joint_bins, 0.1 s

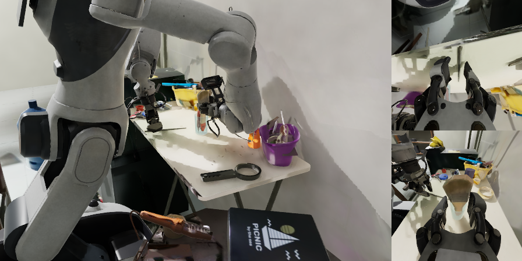R joints -9 -55 -47 -72 -44 -21 -61, 349 -41 133, -3 100 -9, 100 3 6, 47. L joints -5 -84 56 -117 97 -39 -34, 193 88 18, 16 -5 -99, 26 97 0, 28. Camera -223 -1046 536, 43 81 -41, 88 -47 0

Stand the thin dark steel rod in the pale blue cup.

128 128 128 128 128 128 128 59 129 128 129 129 128 129 128 59
